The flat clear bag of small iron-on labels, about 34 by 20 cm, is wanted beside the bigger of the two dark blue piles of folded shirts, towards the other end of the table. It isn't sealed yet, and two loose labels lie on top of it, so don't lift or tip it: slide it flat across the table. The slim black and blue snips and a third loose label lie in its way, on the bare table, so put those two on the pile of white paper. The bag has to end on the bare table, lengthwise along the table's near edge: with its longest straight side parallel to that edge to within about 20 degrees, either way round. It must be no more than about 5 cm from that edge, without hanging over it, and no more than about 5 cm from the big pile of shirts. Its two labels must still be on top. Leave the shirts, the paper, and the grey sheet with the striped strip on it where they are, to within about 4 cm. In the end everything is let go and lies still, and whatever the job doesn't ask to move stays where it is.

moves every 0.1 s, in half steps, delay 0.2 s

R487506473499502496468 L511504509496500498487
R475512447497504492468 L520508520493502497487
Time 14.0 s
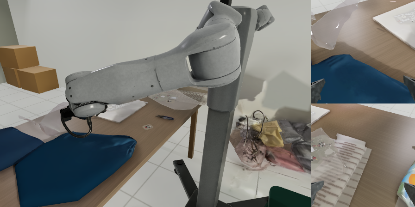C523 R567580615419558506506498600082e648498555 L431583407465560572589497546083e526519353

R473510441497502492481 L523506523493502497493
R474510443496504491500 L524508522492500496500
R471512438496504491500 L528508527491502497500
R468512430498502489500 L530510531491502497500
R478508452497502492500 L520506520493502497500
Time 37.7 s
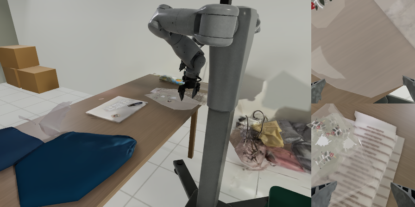C523 R539586597451587502503500600055e638507563 L546616527491598515587501549081e504503478

R508494509 L511500505
R507496507 L508500502
R502496506 L507500500
R501498504 L506502498
L504502499
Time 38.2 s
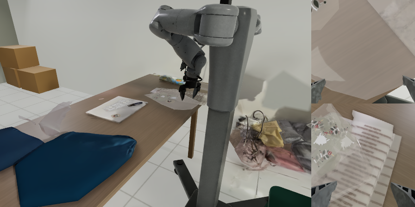C523 R541585599450587502504500600055e639509562 L547616528491598515587501549081e505504479

L503500498
hold
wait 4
L496514508
L491530515
L492540513
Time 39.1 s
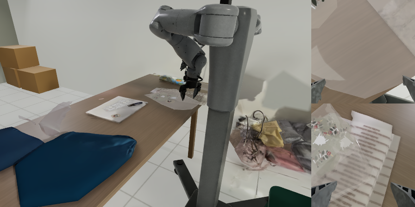C523 R541585599450587502504500600055e639509562 L547616529491598515587500549081e505504479

L491540508
L493530504
L496522501
L500516500
L499516498
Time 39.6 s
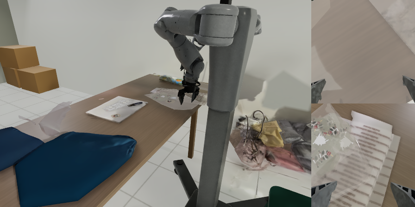C523 R541585599450587502504500600055e639509562 L546624531491598515587500549081e510505482

L486510493500506500500
L477506487498512501500
L476506485498508504500
L476506485498506504500e477510487
L476506485499508503500e473512484
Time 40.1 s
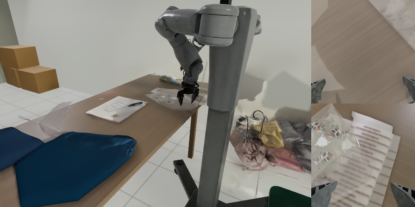C523 R541585599450587502504500600055e639509562 L545626531493598516590500544081e511504482

L479508483497504499500
L483506485497504499500
L483506485498506501500
L480506484497506502500
L480506484497506502500
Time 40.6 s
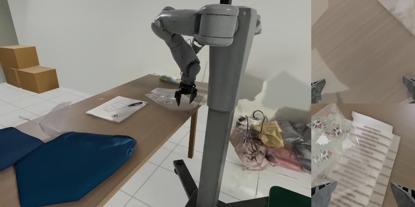C523 R541585599450587502504500600055e639509562 L542626529494598517592499538081e507505480

L482506488e488504493
L486506490e491508494
L492506491
L494506492
L494506492
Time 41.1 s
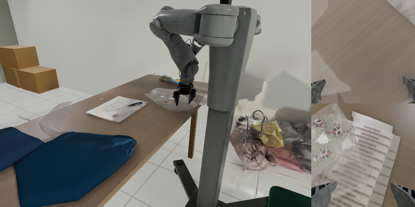C523 R541585599450587502504500600055e639509562 L540626528494598516593500536081e505504479

L494506492
L494506492
L494506492
L496506493
L484506487498508501500
L472508480498514501500
L456508469498520504500
L446508462498524504500
L440508453497528502500
L435508449497532502500e488462486
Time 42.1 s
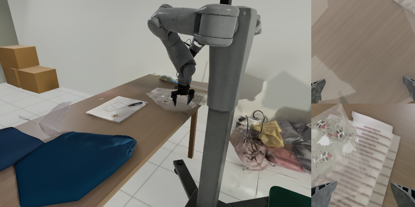C523 R541585599450587502504500600055e639509562 L535626525497598519598499521081e503501477

L434508443495532503500e491462487
L430508438494532506500
L437508434496532505500
L438508431495534503500
L440508427495532503500
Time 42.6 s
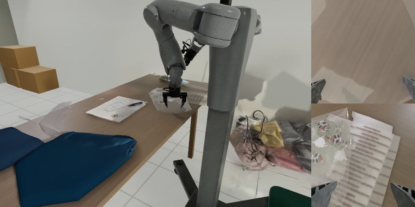C523 R541585599450587502504500600055e639509562 L523626516502598519600500493081e499494473

L439508425495528503500
L458508444494516502500
L456508445495514503500
L451508434497522502500
L458508444494514502500
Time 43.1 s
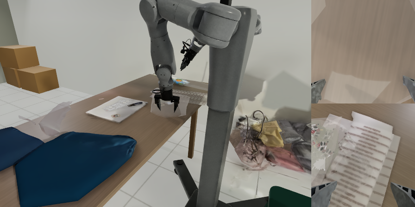C523 R541585599450587502504500600055e639509562 L513626504506598519595500468082e496489468

L457508442494512502500
L451508434497518502500
L459508441495510503500
L459508441492508503500
L453506433494514502500e492496488
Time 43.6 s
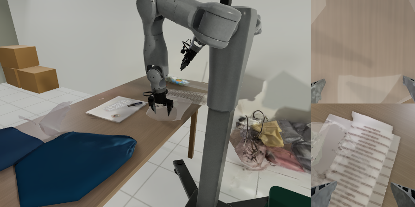C523 R541585599450587502504500600055e639509562 L503626493509598518588501453082e493486464

L460506443495508503500
L461508444495506503500
L461506444496508501500
L457506442494506502500
L472508458495502503500
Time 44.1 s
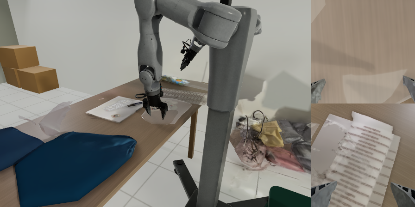C523 R541585599450587502504500600055e639509562 L495626484511598517583501444082e491485462

L479506464
L479506464496502501500
L480506466
L483506471496502501500
L488506474
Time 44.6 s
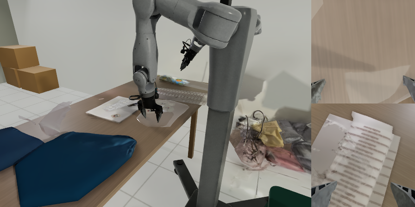C523 R541585599450587502504500600055e639509562 L490626478510598516581501442082e490485459

L491506475
L491506475
L491504475497502499500
L491504475
L494506480
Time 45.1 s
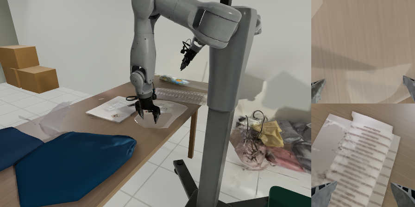C523 R541585599450587502504500600055e639509562 L487626475510598516580501440082e489485458

L499506484
L500504486
L500504486
L500504486
L500504486
L501504487
L501504487
L501504487
L496504476486502507500
L494506466477502515500
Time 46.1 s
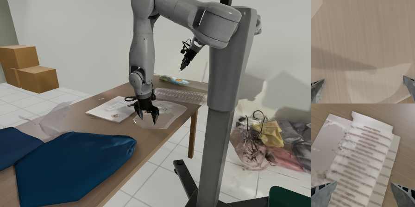C523 R541585599450587502504500600055e639509562 L486626474510598516580501440082e489485458

L490506449473504518500
L489506436471506517500
L481504421481506510500
L480504419489504502500
L488504434492500498500
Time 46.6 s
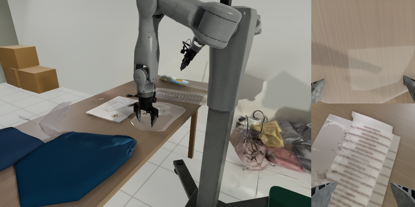C523 R541585599450587502504500600055e639509562 L482626467496600500578503437082e493484463

L493506449e479506476
L492506452e478506474
L492506452
L495506460
L500506467
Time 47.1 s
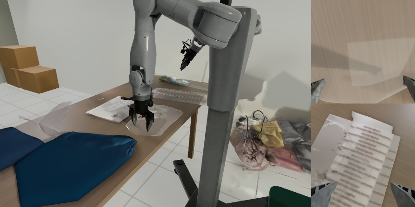C523 R541585599450587502504500600055e639509562 L476626455495600498576502436082e490484459

L500506471
L500506471
L500504471
L501504473
L501506473
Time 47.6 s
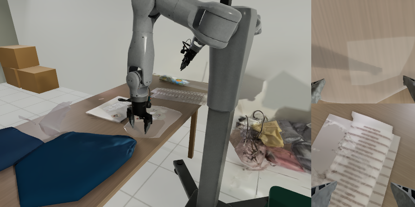C523 R541585599450587502504500600055e639509562 L475626451495600497577502436082e489484457

L501506476e489504483
L502506477e489504483
L505504482
L506504484
L507504486
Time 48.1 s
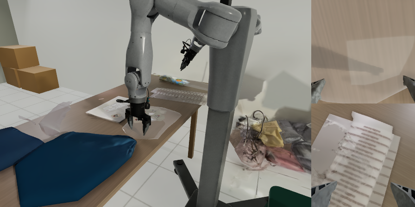C523 R541585599450587502504500600055e639509562 L473626449495600498577502436082e487484455

L507504486
L507504486
L507504486
L507504486
L507504486
L512504482
L516504480
L517504479
L520502480
L515496490
L507490500
